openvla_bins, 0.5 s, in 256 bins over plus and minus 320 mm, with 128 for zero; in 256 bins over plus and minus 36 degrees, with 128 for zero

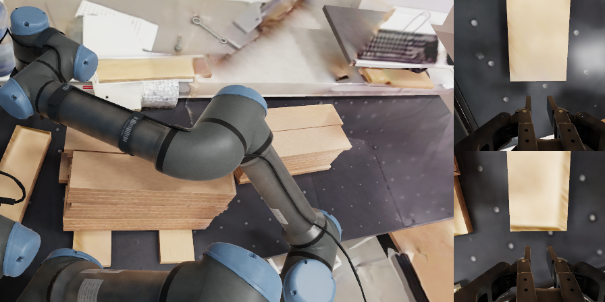R -522 -103 1057, -32 59 74, -95 -21 -24, 24. L -535 230 821, -31 49 81, 95 20 24, 23. Camera 1007, 32 -54 -78

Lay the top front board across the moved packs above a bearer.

124 135 135 130 127 127 69 125 133 137 126 126 126 67
